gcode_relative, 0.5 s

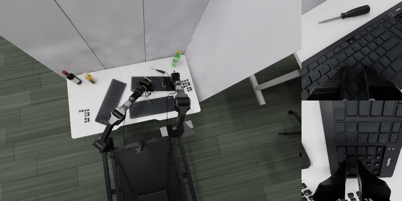R 403 -363 44, -1 0 -100, 98 -19 -1, 16. L 456 -167 25, 46 -48 -75, -72 -70 0, 32. Camera 49 -102 1230, 20 -4 -98, -19 -98 0

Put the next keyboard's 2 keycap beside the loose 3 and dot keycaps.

T1 G91 G1 X-18.8 Y-44.4 Z7.5 A-0.5 B0.3 C3.1 S12.1
T2 G91 G1 X2.2 Y-2.5 Z29.2 A-2.2 B-2.2 C0.2 S31.2
